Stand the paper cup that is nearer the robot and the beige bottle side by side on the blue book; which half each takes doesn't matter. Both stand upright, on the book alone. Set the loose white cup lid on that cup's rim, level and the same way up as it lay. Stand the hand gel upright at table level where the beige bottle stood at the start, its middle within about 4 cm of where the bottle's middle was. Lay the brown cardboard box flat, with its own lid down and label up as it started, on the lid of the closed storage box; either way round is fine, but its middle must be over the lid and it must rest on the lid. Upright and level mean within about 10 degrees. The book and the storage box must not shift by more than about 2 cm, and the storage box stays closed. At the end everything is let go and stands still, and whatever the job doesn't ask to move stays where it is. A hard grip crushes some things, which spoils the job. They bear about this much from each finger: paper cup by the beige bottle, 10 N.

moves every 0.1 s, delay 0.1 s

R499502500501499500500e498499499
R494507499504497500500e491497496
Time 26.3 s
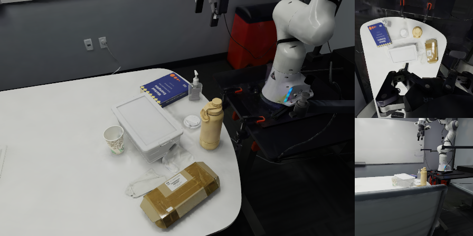C544 R520581434490599500540504408088e635521485

R488516497508494499500e481495490
R479527494513490498500e468492484
R470539489518485497500e453490477
R461549484521480496500e438490470
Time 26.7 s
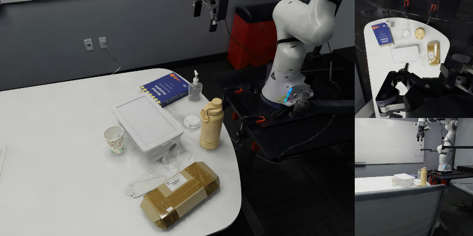C544 R519586433491599508545511411088e632520483

R455557477524475495500e425493464
R451565470524471493500e415498459
R450574463524467492500e407505456
R451584455523464490500e401515454
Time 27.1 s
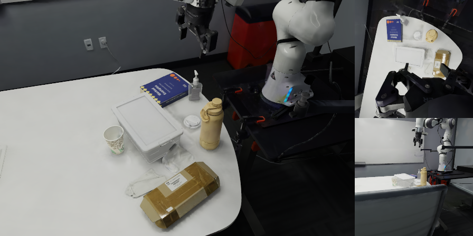C544 R510603429490595529565528430088e615518474

R456593448522461488500e398525453
R463601439519459487500e397537452
R472608431515458485500e399548455
R481613426511458484500e403558458
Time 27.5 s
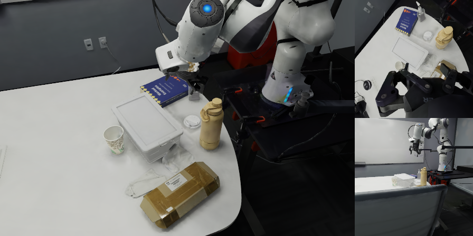C544 R501631416484587546589533468088e589524462

R491615424507458483500e409567462
R502615422504459483500e417574466
R513612421500462483500e426579470
R522606422497465483500e435582474
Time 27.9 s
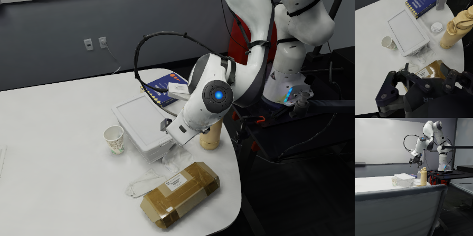C544 R502665395477585547597519513088e566540451

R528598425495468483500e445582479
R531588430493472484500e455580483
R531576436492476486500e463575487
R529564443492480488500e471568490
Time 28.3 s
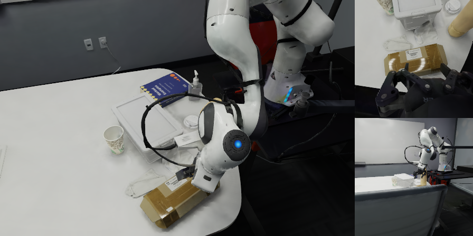C544 R514693375476590536589505545088e551561445

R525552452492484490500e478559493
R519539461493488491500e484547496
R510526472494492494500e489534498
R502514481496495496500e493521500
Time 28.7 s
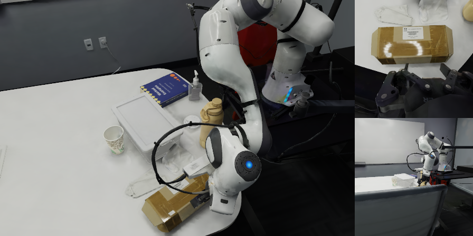C544 R524709363480594528581500558088e545576442

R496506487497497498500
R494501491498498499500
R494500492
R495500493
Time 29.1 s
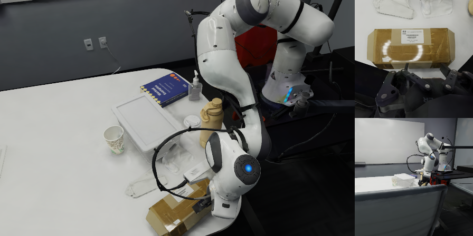C544 R524711361481595526580500560088e544579442

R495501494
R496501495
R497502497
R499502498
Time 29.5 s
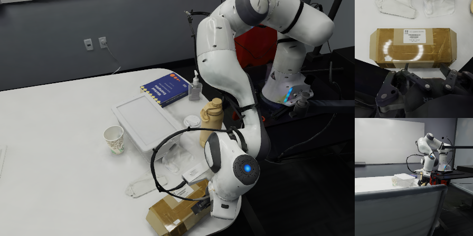C544 R523711360481595525579500561088e544580442

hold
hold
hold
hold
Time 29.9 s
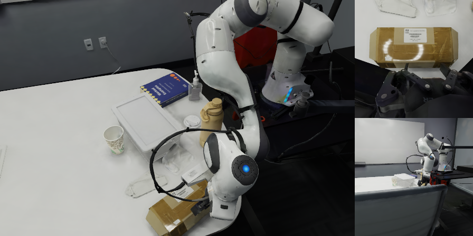C544 R523711359481595524579500561088e543581442

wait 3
R501498494501500501491
R502497487502500501491
R505497474503500503473
R508499464506500504480
R511508465510500506460
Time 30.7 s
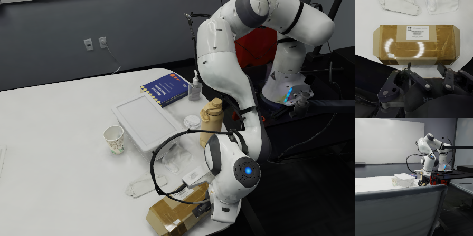C544 R523710355480595523579502562071e545582439

R513517470513500508470
R513528482515501509461
R510534492515502510471
R506533498514503510469
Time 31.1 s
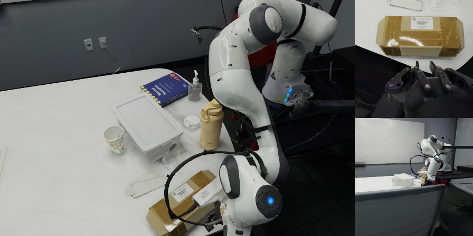C544 R527713347474592530577501564036e551588428

R502529500512503509479
R498522501509503508484
R495516502507503508494
R493512503506503507495
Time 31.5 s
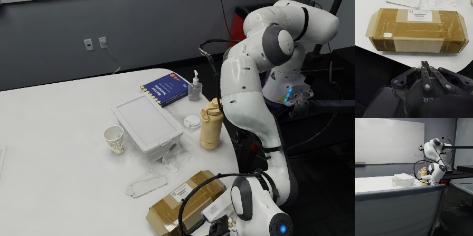C544 R530724347467585541577499564003e559598418

R493509504505503506500
R493507504505503506500
R494505504504502505500
R495502502504502505500
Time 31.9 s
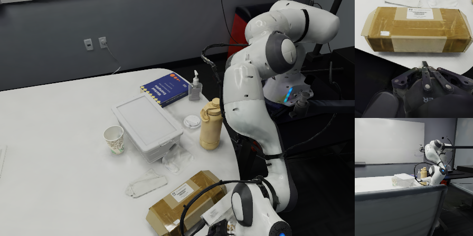C544 R529727348466583544578499563001e561603416

R496499501503501504500
R497497501503501504500
R497496501503501504500
R497496501503501504500
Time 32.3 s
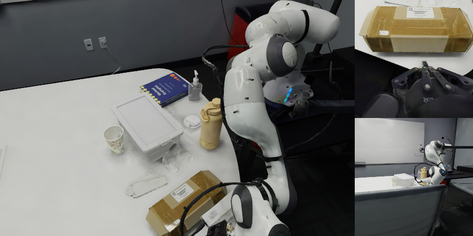C544 R529729348465582545578499562001e562604415

R497496501503501504500
R499497500502501503500
hold
hold
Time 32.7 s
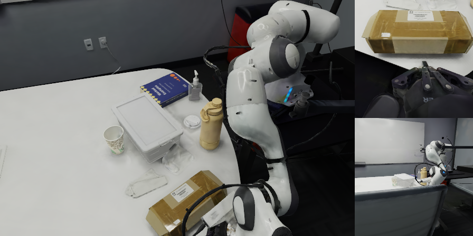C544 R528728348463580547578500563001e563605414

hold
hold
hold
hold
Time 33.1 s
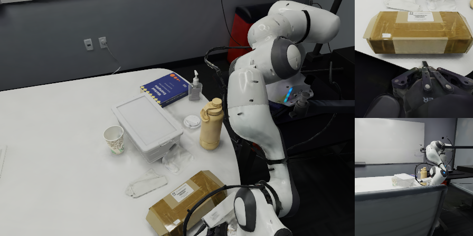C544 R528728348462580547578500562001e564605414

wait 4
R498500505
R495500508
R492500512
R490501515501499500500
R490500516
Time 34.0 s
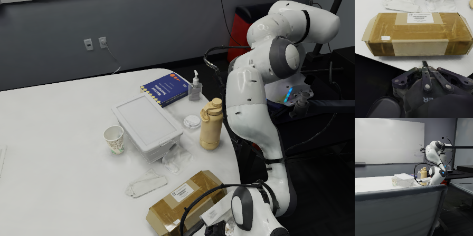C544 R526728350463580548580500561001e563605415

R490499516
R490490514
R489481513500497501500
R489470511499496501500
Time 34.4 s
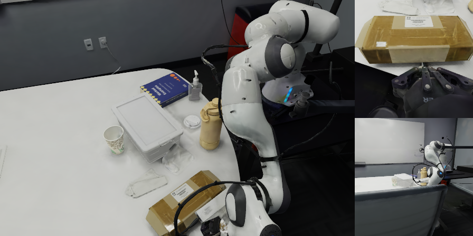C544 R524729354465579550580498559001e561605416

R491462510498496501500
R492456510498496500500
R494453511497497500500
R494451515497497499500
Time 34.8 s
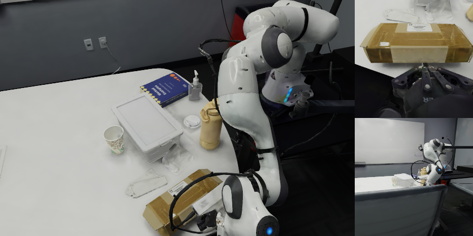C544 R521723355464579549580499560001e558599419

R494451519497497498500
R492452524497497498500
R490454527497497498500
R487458531498497499500e489447532
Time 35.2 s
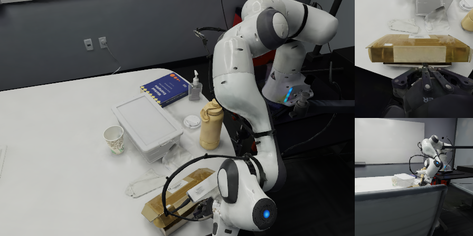C544 R517709358465581547580500559001e553587425

R485462533499496499500e492450532
R487469532499496499500
R489475530499495499500
R505487520499495499500
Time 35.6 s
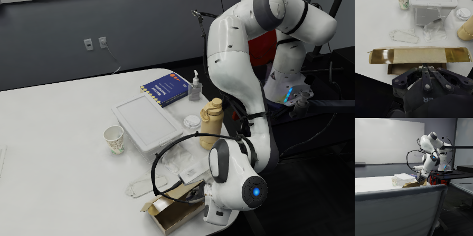C544 R512700366466582547581500559001e550577432

R521497510498495498500
R536506502498496498500
R545510497497497498500
R549511501497497498514
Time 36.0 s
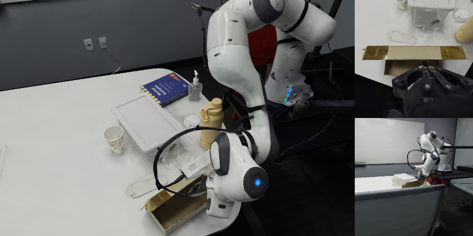C544 R516700368467583545580499560001e550574435

R550512507497498498510
R550512520496498498528
R550512530496498498518
R539512535495498498526
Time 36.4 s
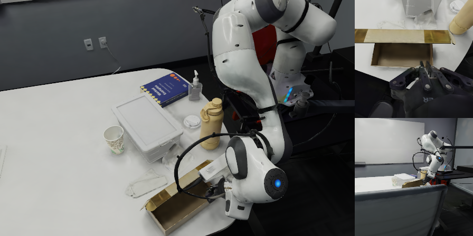C544 R530705369469584544580498560018e550573434

R528512537494498498517
R512510530494497499507
R502509524494497499500
R499504515495497500500
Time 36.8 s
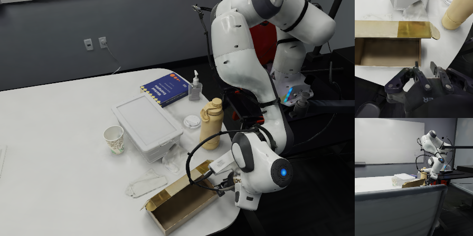C544 R539711378472586542580497560040e549572438

R499499509496497501500
R500496504497497502500
R501494502498496502500
R500494502498496502500
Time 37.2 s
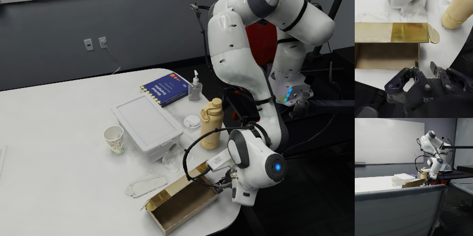C544 R539713380473587540581497559040e547572440

R500494502498496502500
R500494502498497502500
R499496503
R499498503
